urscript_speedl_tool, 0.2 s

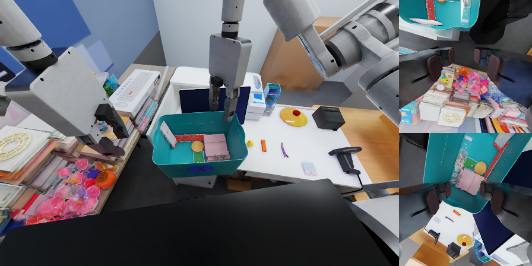R 91 422 400, 1 99 -16, -44 15 88, 84. L -278 397 233, 0 100 0, 10 0 -100, 60. Base. Head -9 54. Camera 741, 0 81 58, 100 0 0

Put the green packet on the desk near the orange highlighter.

speedl(in_tool([0.000, 0.000, 0.000, 0.00, 0.00, 0.00]), a=5) # right
rq_move(45) # right
speedl(in_tool([0.000, 0.000, 0.000, 0.00, 0.00, 0.00]), a=5) # left
rq_move(106) # left
set_base([-0.033, 0.000, 0.10])
set_head([0.00, 0.00])
